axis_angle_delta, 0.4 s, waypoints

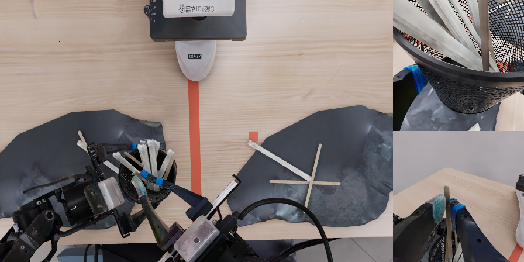R 246 59 272, 72 69 -6, 68 -72 -15, 5. L 237 72 83, 32 -88 -36, -94 -35 1, 85. Camera 299 -10 706, 1 0 -100, -4 -100 0

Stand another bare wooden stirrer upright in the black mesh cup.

right position: -0.8 0.3 -4.5; rotation: -0.07 0.17 -0.98 0.9; gripper: 1.8
left position: 0.0 0.0 0.0; gripper: 4.4
